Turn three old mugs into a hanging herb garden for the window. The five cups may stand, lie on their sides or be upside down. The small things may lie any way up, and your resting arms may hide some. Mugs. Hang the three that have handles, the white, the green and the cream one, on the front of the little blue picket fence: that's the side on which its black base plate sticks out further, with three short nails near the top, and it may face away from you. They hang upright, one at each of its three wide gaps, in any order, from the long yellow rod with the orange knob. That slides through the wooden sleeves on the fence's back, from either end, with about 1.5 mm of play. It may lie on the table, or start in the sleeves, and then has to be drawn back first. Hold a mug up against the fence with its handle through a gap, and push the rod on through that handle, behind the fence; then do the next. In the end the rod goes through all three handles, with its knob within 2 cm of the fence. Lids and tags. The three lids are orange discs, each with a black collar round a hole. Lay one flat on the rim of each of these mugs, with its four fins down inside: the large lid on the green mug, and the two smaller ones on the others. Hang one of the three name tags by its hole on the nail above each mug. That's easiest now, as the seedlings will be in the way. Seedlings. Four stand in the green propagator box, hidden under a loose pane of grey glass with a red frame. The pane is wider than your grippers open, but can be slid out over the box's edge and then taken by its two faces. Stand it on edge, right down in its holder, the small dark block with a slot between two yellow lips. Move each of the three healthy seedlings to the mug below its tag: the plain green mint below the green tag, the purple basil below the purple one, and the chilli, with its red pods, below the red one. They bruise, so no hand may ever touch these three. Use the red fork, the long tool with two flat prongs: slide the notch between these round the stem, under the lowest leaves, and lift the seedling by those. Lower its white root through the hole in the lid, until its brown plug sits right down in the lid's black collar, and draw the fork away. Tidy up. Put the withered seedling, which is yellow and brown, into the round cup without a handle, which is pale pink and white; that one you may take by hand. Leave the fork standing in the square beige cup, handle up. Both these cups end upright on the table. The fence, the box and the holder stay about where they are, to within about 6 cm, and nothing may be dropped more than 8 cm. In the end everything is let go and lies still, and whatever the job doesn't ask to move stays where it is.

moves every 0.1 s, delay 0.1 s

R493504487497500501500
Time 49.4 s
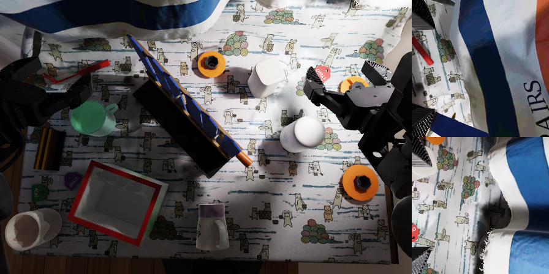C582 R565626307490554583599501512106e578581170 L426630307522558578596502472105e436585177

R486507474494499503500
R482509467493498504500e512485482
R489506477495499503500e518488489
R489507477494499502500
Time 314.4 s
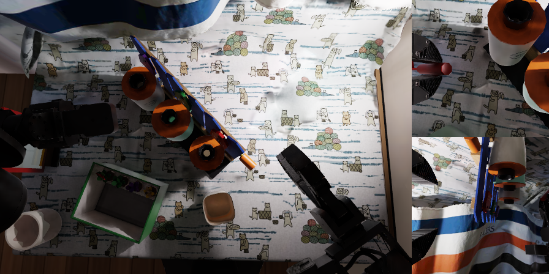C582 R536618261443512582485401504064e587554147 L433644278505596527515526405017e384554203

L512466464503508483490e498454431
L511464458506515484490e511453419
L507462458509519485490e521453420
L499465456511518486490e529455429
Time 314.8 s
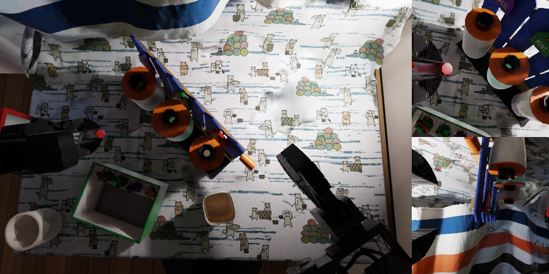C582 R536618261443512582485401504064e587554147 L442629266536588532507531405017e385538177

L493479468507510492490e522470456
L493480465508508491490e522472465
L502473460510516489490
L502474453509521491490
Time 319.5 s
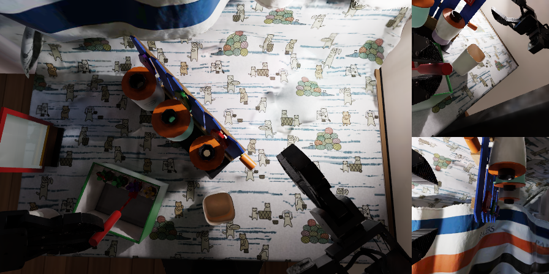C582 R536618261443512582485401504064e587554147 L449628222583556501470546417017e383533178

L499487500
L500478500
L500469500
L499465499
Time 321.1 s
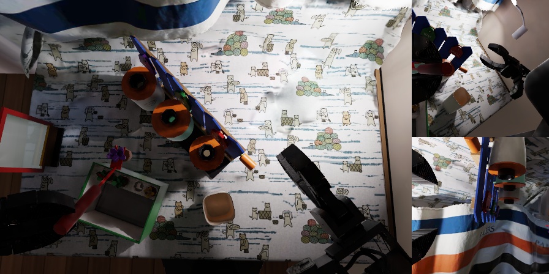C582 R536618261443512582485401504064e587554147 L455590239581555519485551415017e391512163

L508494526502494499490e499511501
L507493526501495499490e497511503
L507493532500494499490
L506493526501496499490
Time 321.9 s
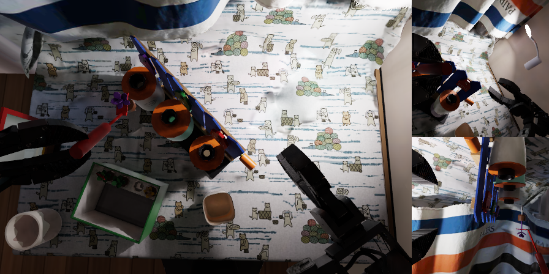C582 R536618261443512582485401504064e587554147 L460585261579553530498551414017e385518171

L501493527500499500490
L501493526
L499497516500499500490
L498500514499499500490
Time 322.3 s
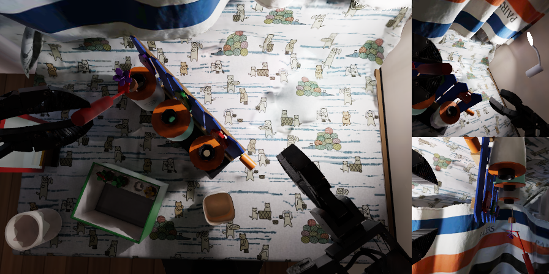C582 R536618261443512582485401504064e587554147 L461583270579553530498551414017e381520178

L498501515498499500490
L498500515498500501490
L498500512
L498500511499500501490e497506508
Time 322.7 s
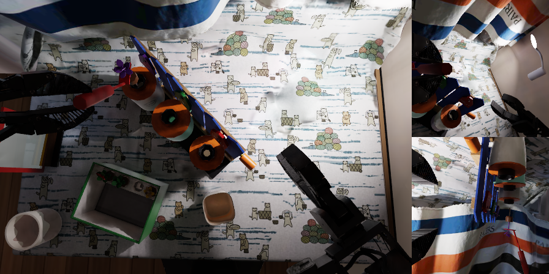C582 R536618261443512582485401504064e587554147 L461583275579554528498548413017e379521183

L498500509
L499500509499499500490
L498501509
L498501508499500500490
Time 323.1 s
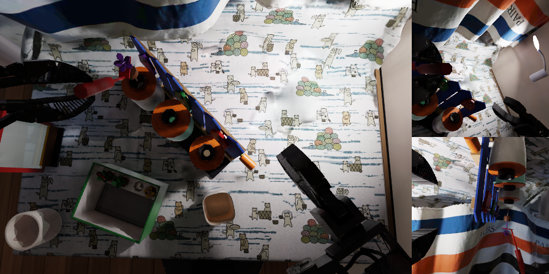C582 R536618261443512582485401504064e587554147 L461583278579555528498547412017e378523186

L498500505
L498500503
L498499502
L498499502
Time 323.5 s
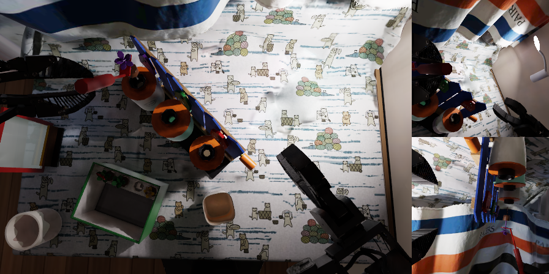C582 R536618261443512582485401504064e587554147 L461583279579555527498546411017e377523188

L499499502
L499500501
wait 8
L497504499
L495509498501501500490
L495513497
L497514498
L500514498
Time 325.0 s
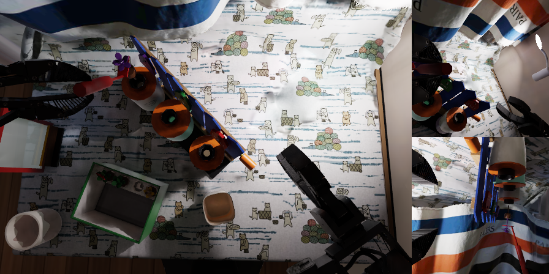C582 R536618261443512582485401504064e587554147 L459587279579555528498548412017e377523189

L501514499
L501515499
L501515499
L501515498
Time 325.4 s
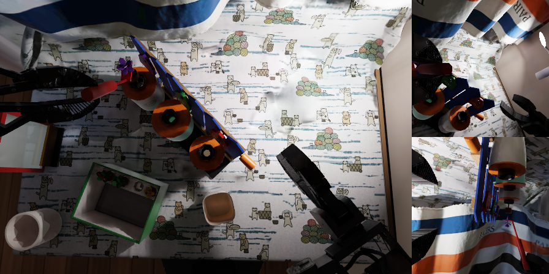C582 R536618261443512582485401504064e587554147 L459592279579555528498548412017e377524191

L501514498
L501514499
L501514499
L501513499
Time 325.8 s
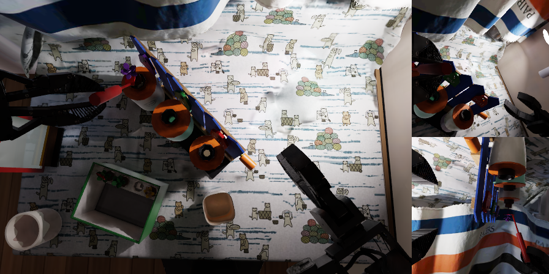C582 R536618261443512582485401504064e587554147 L459598279579555528498548412017e376524195

L500512499
L500510499
L501509498
L501509498
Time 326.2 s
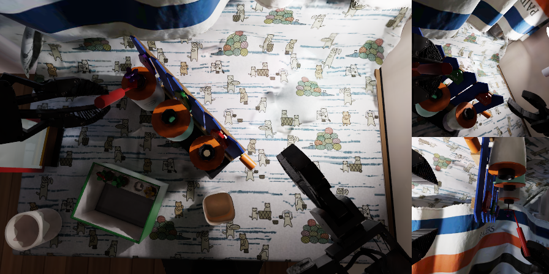C582 R536618261443512582485401504064e587554147 L459601279579555528498548412017e375524197

L501509499
L500508499
L501504498
L501502499
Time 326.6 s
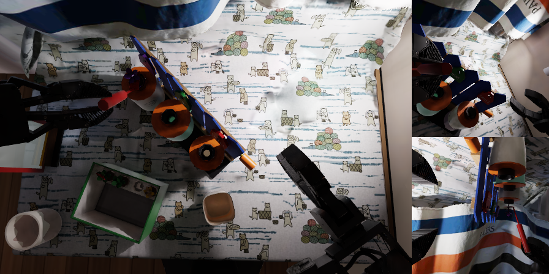C582 R536618261443512582485401504064e587554147 L459604279579555527498548412017e375525199

hold
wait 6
L500500492
L500500484
L500500479
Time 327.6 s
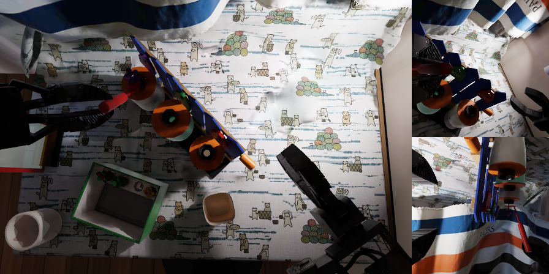C582 R536618261443512582485401504064e587554147 L459604276579555527497547412017e375524197

L501500480
L499500477500501500490
L497499473500503500490
L492500468500505500490
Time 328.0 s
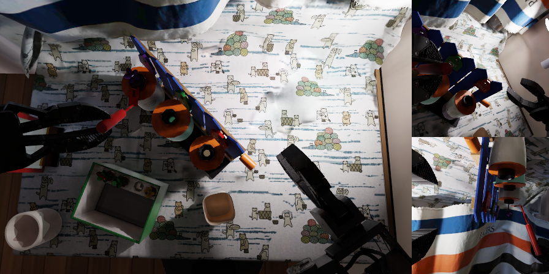C582 R536618261443512582485401504064e587554147 L459604268579555527496548412017e377523190

L488500467500506500490
L483501467500505501490
L489501480500503501490
L489501479499503501490
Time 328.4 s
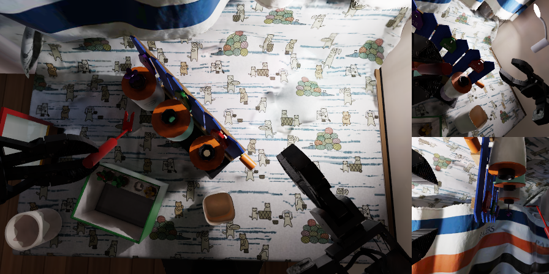C582 R536618261443512582485401504064e587554147 L454604255581555520490548413017e380521181

L487501471500505501490
L483503466500504501490e510497479
L489502480e507500486
L490503480499502501490
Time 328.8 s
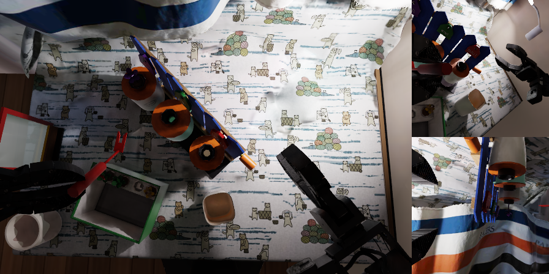C582 R536618261443512582485401504064e587554147 L449605244582556516485547413017e382519176

L488503471500505501490
L484505466500505501490
L490504480
L490506480499502500490
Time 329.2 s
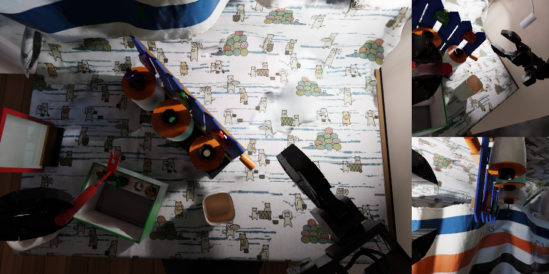C582 R536618261443512582485401504064e587554147 L446606234582556511479548415017e384519172

L488508472500504500490
L486510469499504501490
L491506480
L493507486500502500490
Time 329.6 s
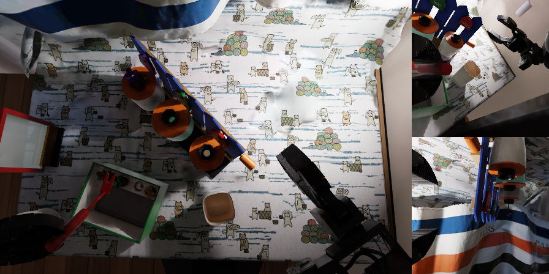C582 R536618261443512582485401504064e587554147 L441609224582556506474547415017e385519170

L493509486
L494510487500502500490
L495508489
L496506492500502500490
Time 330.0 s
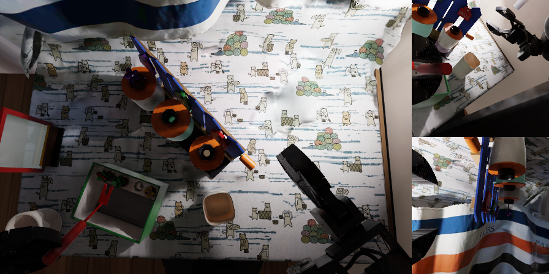C582 R536618261443512582485401504064e587554147 L439612218583556504472547416017e386522170

L497505493
L497504494
L497504494500501500490
L497504494
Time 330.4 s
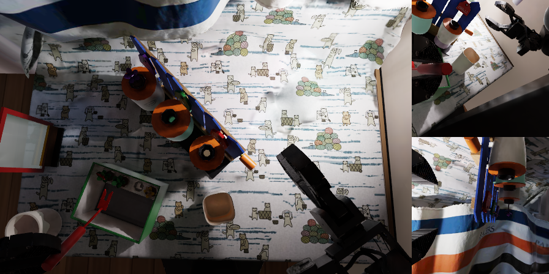C582 R536618261443512582485401504064e587554147 L437614215583556502470547417017e386523170

L498504494500501500490
L499502496
hold
hold
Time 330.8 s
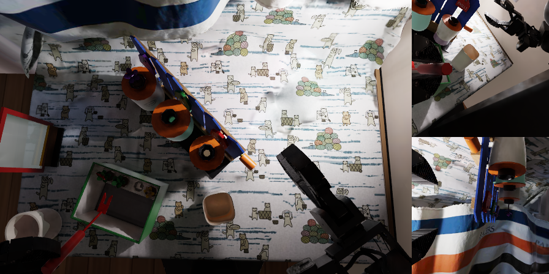C582 R536618261443512582485401504064e587554147 L437615214583556501469547417017e386525170

hold
L500510500
L499520501
L500524502
L500524503
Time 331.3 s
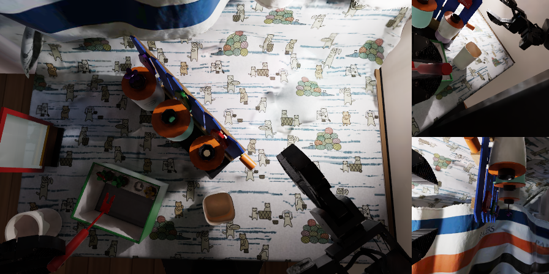C582 R536618261443512582485401504064e587554147 L437621214583556501470547417017e386529171

L500524502
L500525502
L500515502e496507510
L500505502e496499507
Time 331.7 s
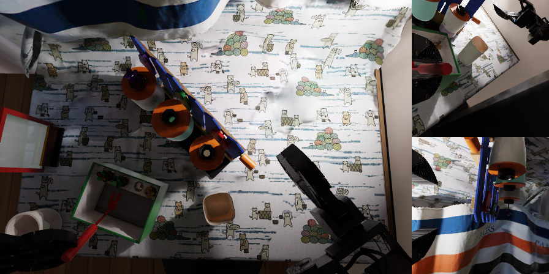C582 R536618261443512582485401504064e587554147 L437629215583556502470547417017e385534174

L501501504
L504500508
L505499512
L505499512
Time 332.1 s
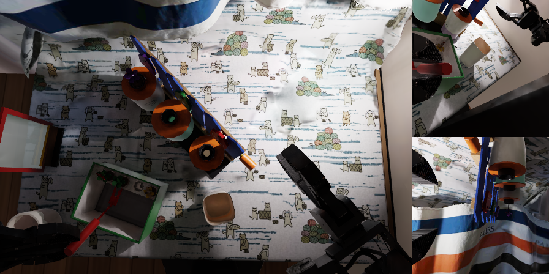C582 R536618261443512582485401504064e587554147 L437630217582556502470547417017e384534177

L505500511
L505500509
L504499507
L503499507
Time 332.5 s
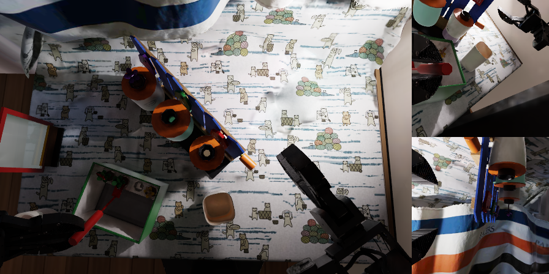C582 R536618261443512582485401504064e587554147 L439630222583556502470547417017e382534180

L503500507
L503500507
L503500506
L502500503
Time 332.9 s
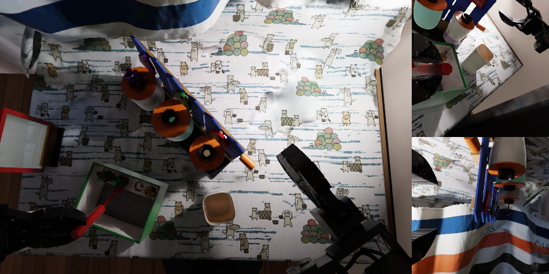C582 R536618261443512582485401504064e587554147 L440630225583556502470547417017e381534182

hold
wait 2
L501494500
L501490500
L500487501
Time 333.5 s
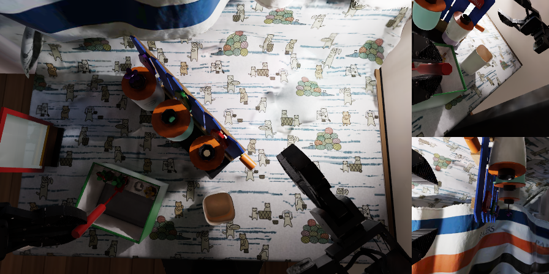C582 R536618261443512582485401504064e587554147 L440629225583556501469547417017e381534182

L500486500
L500478500
L500470499
L499466499
